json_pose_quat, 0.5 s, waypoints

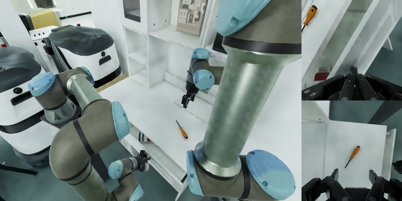R 369 -168 268, 0 0 -100, -97 26 0, 75. L 100 -31 -59, 65 -22 -73, -76 -27 -60, 0. Camera -261 -226 870, 65 31 -70, 43 -90 0
{"right": {"position": [0.369, -0.168, 0.268], "rotation": [0.001, 0.608, -0.794, -0.001], "gripper": 0.075}, "left": {"position": [0.100, -0.031, -0.059], "rotation": [0.133, -0.718, 0.590, -0.344], "gripper": 0.000}}

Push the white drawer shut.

{"left": {"position": [0.132, -0.044, -0.057], "rotation": [0.130, -0.719, 0.589, -0.346]}}
